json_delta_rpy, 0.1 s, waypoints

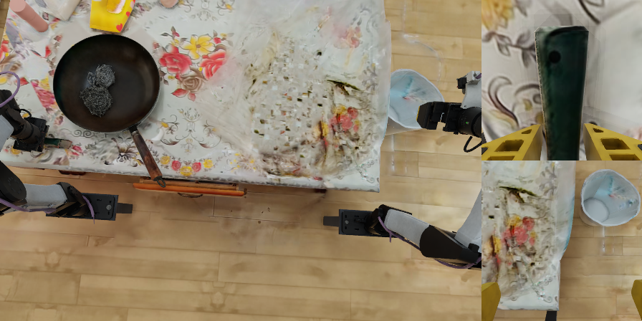R 271 -503 317, 46 0 -89, 2 -100 1, 94. L 197 610 26, 1 16 -99, 100 -10 0, 29. Camera -3 1 1036, 17 -3 -98, 6 -100 4

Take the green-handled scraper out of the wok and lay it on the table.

{"left": {"position": {"x": -2.0, "y": 2.7, "z": -0.6}, "rotation": {"roll": 0.7, "pitch": -0.1, "yaw": -0.2}, "grip": 0.00}}
